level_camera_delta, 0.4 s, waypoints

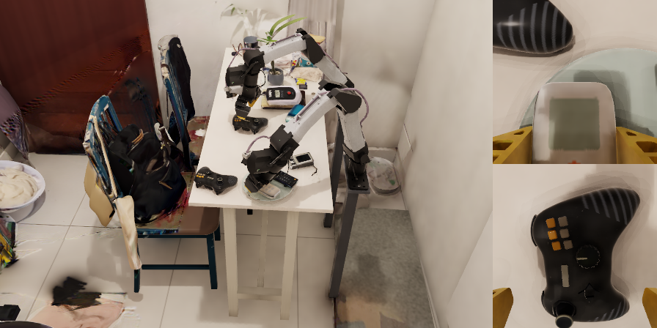R -6 1114 1661, -11 99 5, 35 -1 94, 92. L 25 1147 1249, -41 85 33, 64 0 77, 53. Camera 1203, 0 65 76, 100 1 0

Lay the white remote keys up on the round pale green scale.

R500500500500500500501 L504504501501500499476
